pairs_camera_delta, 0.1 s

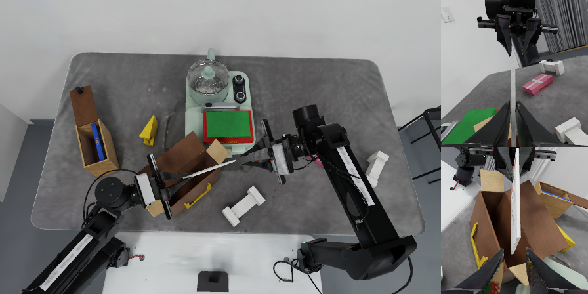R 66 32 697, -90 26 35, -29 -96 -4, 19. L -84 78 688, 93 -31 18, 32 95 -3, 3. Camera 941, 4 -39 -92

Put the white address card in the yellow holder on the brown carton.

R: position x=+0 y=+2 z=-2 rotation rx=+0.1 ry=-0.1 rz=-0.4 grip=+1 | L: position x=-1 y=+1 z=+2 rotation rx=-12.4 ry=-6.3 rz=-1.9 grip=-3
